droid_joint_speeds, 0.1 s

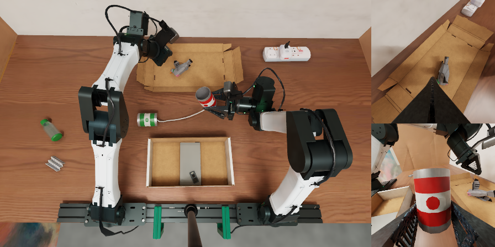R joints 4 117 49 42 -78 -22, 372 -58 129, 12 99 -10, 99 -13 -6, 52. L joints -9 143 127 -40 31 34, 590 84 109, 40 -56 -72, -79 -61 4, 0. Camera 65 30 790, 32 -1 -95, 0 -100 1

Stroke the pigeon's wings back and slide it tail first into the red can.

[0.00, 0.00, 0.00, 0.01, -0.01, 0.00, 0.58, 0.01, 0.03, 0.04, -0.02, 0.06, 0.03, 1.00]
